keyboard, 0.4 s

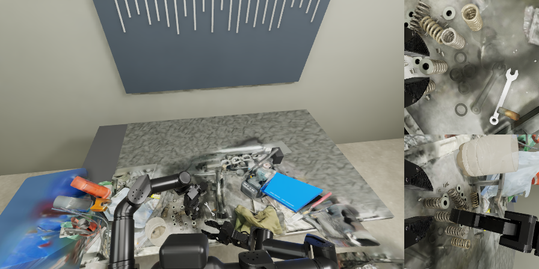R -2 1137 369, -82 40 41, 44 0 90, 37. L -87 1146 442, -8 99 -11, 81 0 -59, 31. Camera 1214, -1 71 70, 100 2 0

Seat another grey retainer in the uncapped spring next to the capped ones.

L> a2 r8 e1 z2
